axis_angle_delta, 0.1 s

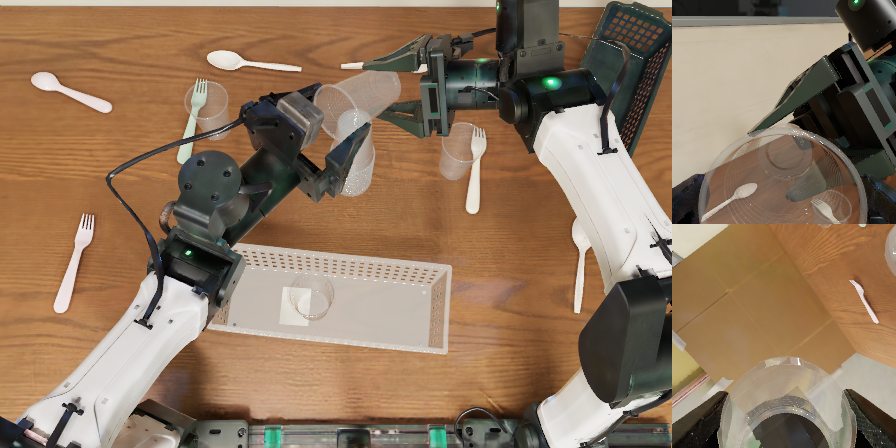R 410 -18 293, 15 94 -30, -59 -16 -79, 54. L 361 27 322, 73 -69 1, -69 -73 2, 72. Camera 25 35 904, 33 -1 -94, 0 -100 1

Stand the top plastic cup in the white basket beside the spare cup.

right position: 0.0 0.0 0.0; rotation: 0.61 0.69 0.38 0.1; gripper: 5.7
left position: 0.0 0.0 0.0; gripper: 7.2
